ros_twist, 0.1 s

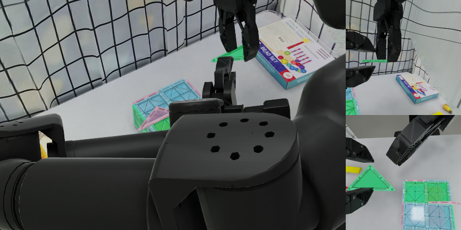R 404 -140 226, -33 0 -94, 94 1 -33, 53. L 365 -79 240, 67 -70 -24, -35 -1 -94, 31. Camera -108 381 872, 53 -36 -77, -56 -83 0

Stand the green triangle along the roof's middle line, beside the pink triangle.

right_twist: {linear: {x: -0.001, y: 0.006, z: 0.019}, angular: {x: 0.01, y: 0.03, z: -0.03}}
right_gripper: {position: 0.043}
left_twist: {linear: {x: -0.010, y: -0.012, z: -0.008}, angular: {x: 0.08, y: -0.01, z: -0.03}}
left_gripper: {position: 0.030}
